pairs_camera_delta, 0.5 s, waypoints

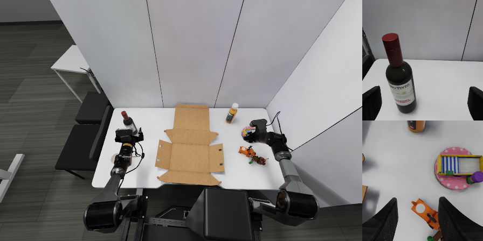R 391 82 898, -5 1 100, 99 -13 5, 40. L -276 56 900, -8 -57 82, 100 -5 6, 89. Camera 1022, -1 -55 -84

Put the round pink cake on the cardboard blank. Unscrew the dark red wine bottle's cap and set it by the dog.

R: position x=+22 y=-17 z=+61 rotation rx=-3.6 ry=+0.3 rz=+0.6 grip=-9 | L: position x=-23 y=-8 z=+60 rotation rx=+2.7 ry=-0.9 rz=-3.2 grip=-1
